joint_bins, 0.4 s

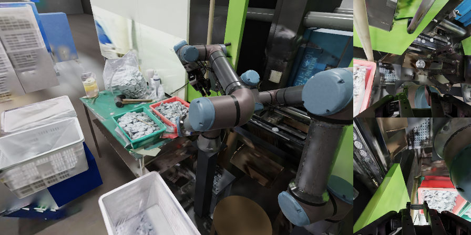R joints 156 -80 113 -165 -85 -17, 124 357 256, 20 65 -73, -98 14 -15, 29. L joints 152 -138 123 -63 -118 -121, 44 405 310, 32 -39 -86, 3 -91 42, 38. Camera -730 -274 823, 52 65 -56, 78 -63 0

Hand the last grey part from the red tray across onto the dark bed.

110 136 131 143 93 207 52 128 128 128 128 128 128 109
